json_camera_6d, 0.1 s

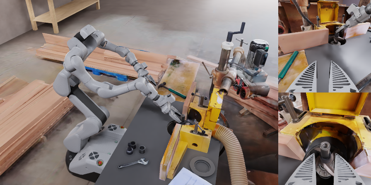R 297 189 1814, 71 63 32, -14 57 -81, 61. L 120 -61 2120, 60 76 -23, -72 39 -57, 41. Camera 1288, 0 -83 -56
{"right": {"position": [0.297, 0.189, 1.814], "rotation": [0.691, -0.532, -0.489, -0.137, 0.568, -0.812], "gripper": 0.061}, "left": {"position": [0.120, -0.061, 2.120], "rotation": [0.345, -0.513, -0.786, -0.720, 0.393, -0.572], "gripper": 0.041}}

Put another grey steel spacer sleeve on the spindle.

{"right": {"position": [0.252, 0.182, 1.792], "rotation": [0.697, -0.526, -0.487, -0.145, 0.562, -0.814], "gripper": 0.062}, "left": {"position": [0.120, -0.061, 2.120], "rotation": [0.346, -0.513, -0.786, -0.719, 0.393, -0.573], "gripper": 0.042}}
